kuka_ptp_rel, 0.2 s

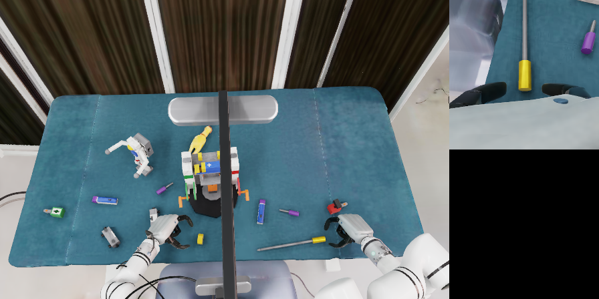R joints 22 -75 -21 -71 -86 70 29, 279 -359 40, -7 69 -72, 100 10 0, 42, tips -11 94 126, -26 127 150, -24 69 86, -40 74 74, -55 78 62. L joints 16 -116 -53 -99 -51 7 177, 308 104 51, -12 -70 -70, 99 -17 1, 60, tips -11 85 132, 2 137 152, 10 72 83, 28 75 80, 45 79 71. Camera -43 0 1238, 49 -2 -87, -6 -100 -1

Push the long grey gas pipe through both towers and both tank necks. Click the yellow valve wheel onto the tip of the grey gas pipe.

R: GRIP(39.9)
L: PTP_REL {A1 0.32, A2 -1.15, A3 -0.07, A4 0.06, A5 1.22, A6 0.90, A7 0.72}
L: GRIP(57.3)
